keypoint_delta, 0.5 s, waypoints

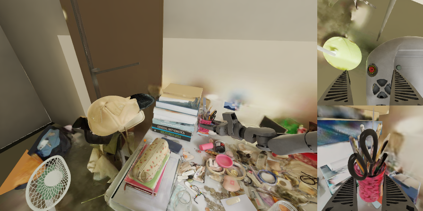R 318 534 672, -41 41 81, 89 0 45, 78. L -228 901 114, -1 98 18, 100 0 1, 119. Base. Camera 645, 0 51 86, 100 0 0

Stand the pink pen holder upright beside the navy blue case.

R456493369478498462445498487 L500500500500500499500500500 B500500500
